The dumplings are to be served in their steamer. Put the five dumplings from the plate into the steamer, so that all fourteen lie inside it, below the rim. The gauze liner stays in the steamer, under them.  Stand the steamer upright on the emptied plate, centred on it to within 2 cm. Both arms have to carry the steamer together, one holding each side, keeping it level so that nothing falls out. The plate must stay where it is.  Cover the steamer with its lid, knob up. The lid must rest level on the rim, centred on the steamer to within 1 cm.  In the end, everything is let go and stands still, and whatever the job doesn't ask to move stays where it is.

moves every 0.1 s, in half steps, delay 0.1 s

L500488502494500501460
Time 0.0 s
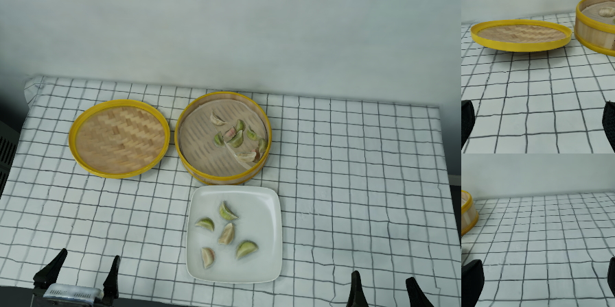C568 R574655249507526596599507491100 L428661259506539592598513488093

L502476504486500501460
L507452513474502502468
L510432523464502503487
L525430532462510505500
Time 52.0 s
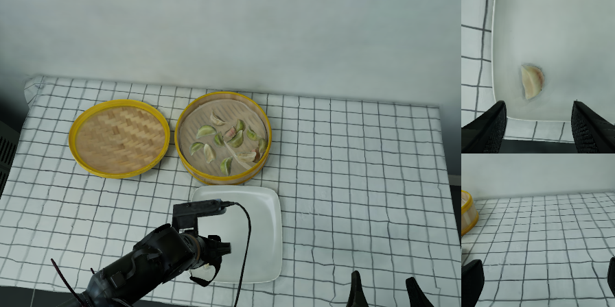C568 R573655249507526596599507491100 L485666260511599507599488507049

L497502486
L497502486
L497502492
hold
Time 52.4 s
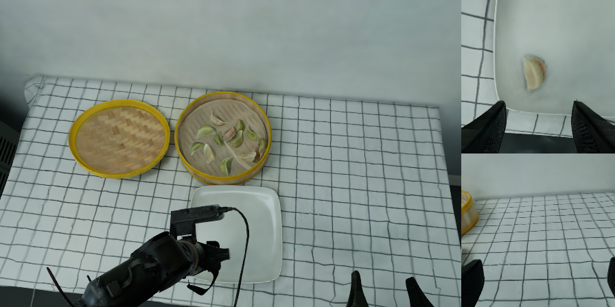C568 R573655249507526596599507491100 L484666257512599507599488509049

hold
hold
hold
hold
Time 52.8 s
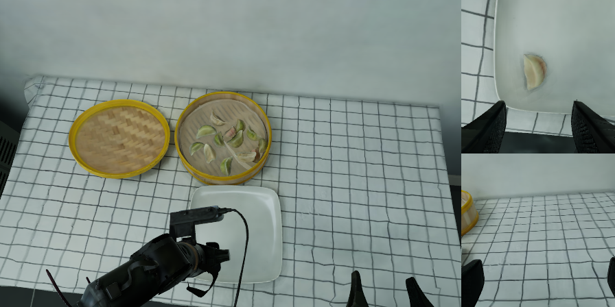C568 R573655249507526596599507491100 L484666257512599507599487510049

hold
hold
hold
hold
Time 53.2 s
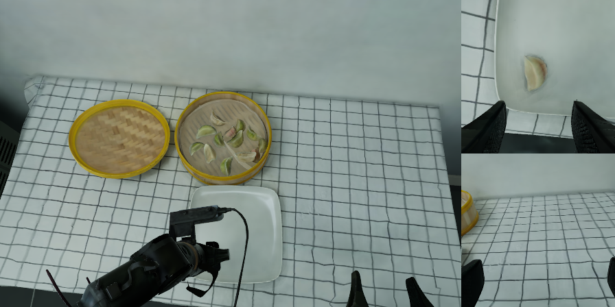C568 R573655249507526596599507491100 L484666258512599508599488510049

L502518502498500504500
L505532506497498506500
L509560509493498511500
L511572511491498513500
L511570509491498513500
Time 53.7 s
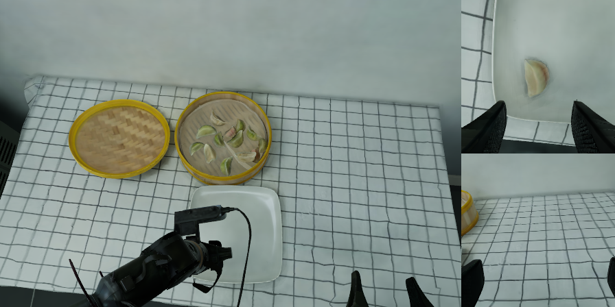C568 R573655249507526596599507491100 L485674259507600505599493511049

L509560507495498508500
L509548507
L507538507
L502534502
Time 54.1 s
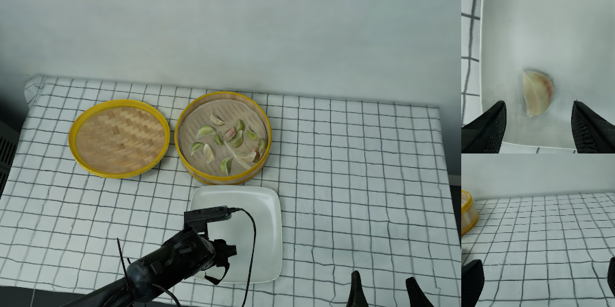C568 R573655249507526596599507491100 L486683260504600503599496512049

L500530500
L500524500
L500522500
L500522498
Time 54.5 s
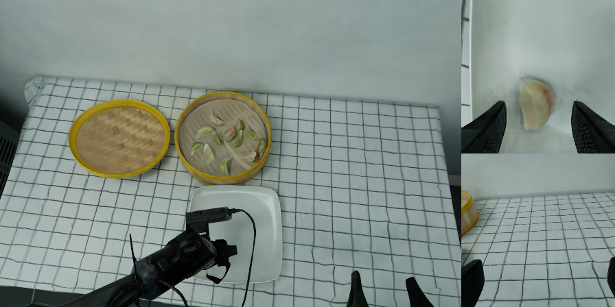C568 R573655249507526596599507491100 L487686260504600504599496512049

L498522498
L498522498
L498516498
L498510498
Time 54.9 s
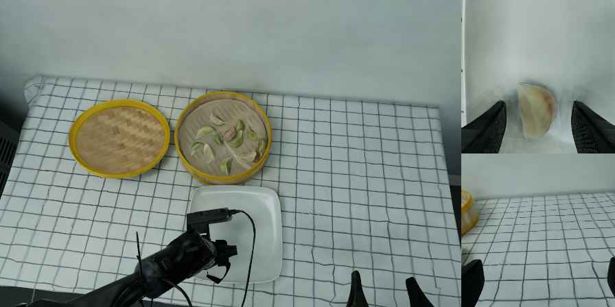C568 R573655249507526596599507491100 L487689260504600504599496512049

L498506498496500502495
L498506498496500502495
L498506498496500502490
L500504498496500502490
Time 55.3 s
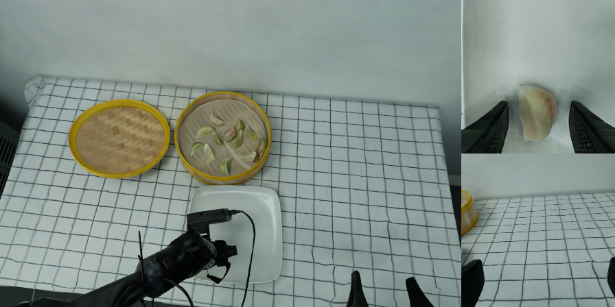C568 R573655249507526596599507491100 L486689260503600503599497512040

L500502498498500500490
L500500500498500500490
L500500500498500500490
L502500500500500500490
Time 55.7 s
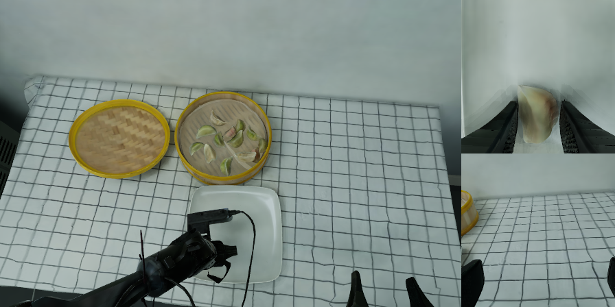C568 R573655249507526596599507491100 L486690260503600503599497511029

L502500500500500500490
L502500500500498500495
L500500500500498500495
L500500500500498500495
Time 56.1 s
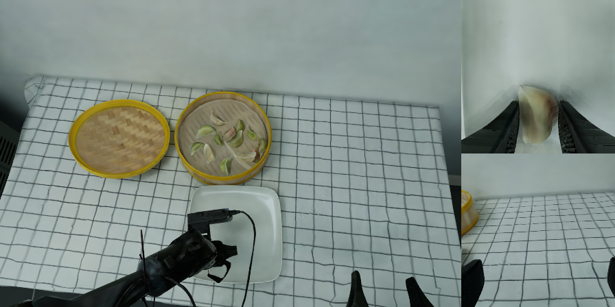C568 R573655249507526596599507491100 L486690260503600503599497511029

L500500500500500500505
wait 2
L500480500502500498500
L500460500
L500420502508504495500
L503386506511508493500
L505378530518514494500
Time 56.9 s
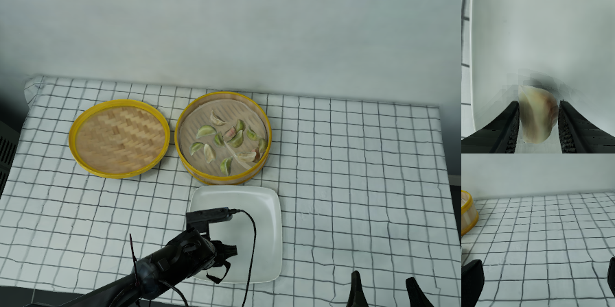C568 R573655249507526596599507491100 L487680260505600504599495510029

L504384552522520498500
L502418574522522500500
L501448586520520500500
L500468590518518500500
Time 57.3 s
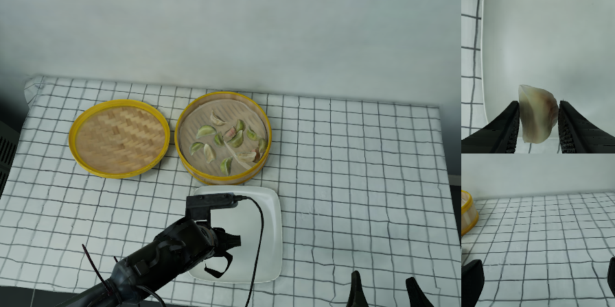C568 R573655249507526596599507491100 L489666269508599513600492501028

L502484592518516502500
L504490592516516503500
L506492596518516502500
L504492570514514501500
